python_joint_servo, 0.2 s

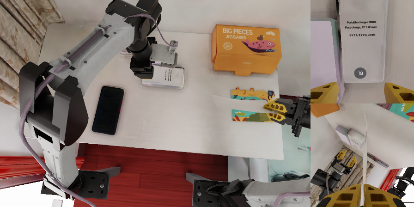R joints -46 106 72 -89 -52 11, 259 -317 143, 34 79 -51, -84 0 -55, 2. L joints -24 123 105 -67 12 68, 386 33 89, -1 -22 -98, -100 4 0, 50. Camera 97 -7 698, 26 2 -97, 8 -100 0
right.servo_j([-0.802, 1.852, 1.257, -1.548, -0.911, 0.197])
right.gripper.move(0.002)
left.servo_j([-0.421, 2.152, 1.832, -1.171, 0.208, 1.182])
left.gripper.move(0.050)

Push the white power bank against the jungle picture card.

right.gripper.move(0.001)
left.servo_j([-0.486, 2.213, 1.937, -1.208, 0.195, 1.079])
left.gripper.move(0.073)
